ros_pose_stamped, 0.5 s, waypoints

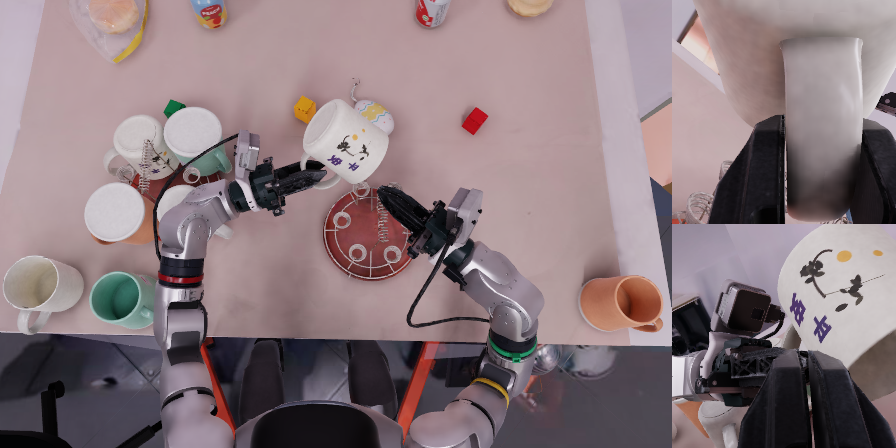R 329 -90 282, 64 76 12, 75 -57 -35, 3. L 385 1 227, 26 -95 15, -78 -12 62, 19. Camera 137 -5 853, 26 -3 -97, -2 -100 2
right_pose: {position: {x: 0.3288, y: -0.0896, z: 0.2821}, orientation: {x: -0.642, y: -0.169, z: -0.610, w: 0.433}}
right_gripper: {position: 0.0033}
left_pose: {position: {x: 0.3852, y: 0.0010, z: 0.2274}, orientation: {x: 0.622, y: -0.202, z: 0.417, w: 0.632}}
left_gripper: {position: 0.0193}

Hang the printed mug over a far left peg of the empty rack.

right_pose: {position: {x: 0.3291, y: -0.0901, z: 0.2588}, orientation: {x: -0.700, y: -0.315, z: -0.556, w: 0.319}}
right_gripper: {position: 0.0026}
left_pose: {position: {x: 0.3943, y: 0.0086, z: 0.2189}, orientation: {x: 0.693, y: -0.313, z: 0.394, w: 0.516}}
left_gripper: {position: 0.0000}
